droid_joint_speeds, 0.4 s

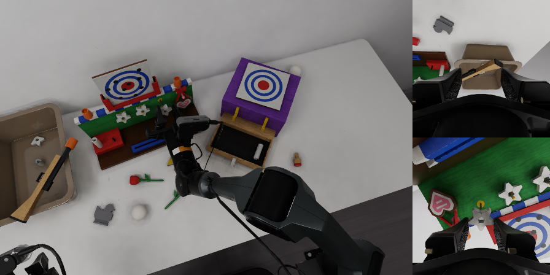R joints 45 137 -79 50 -61 -3, 502 -5 119, 100 5 -8, -1 92 40, 40. L joints 13 41 -30 -3 46 2, 199 331 209, 61 12 -79, -17 99 2, 55. Camera 130 -7 767, 37 -11 -92, -30 -96 0

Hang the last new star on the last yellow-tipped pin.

[-0.02, 0.05, -0.07, -0.01, 0.03, -0.02, 0.66, 0.00, 0.00, 0.00, 0.00, 0.00, 0.00, 0.44]
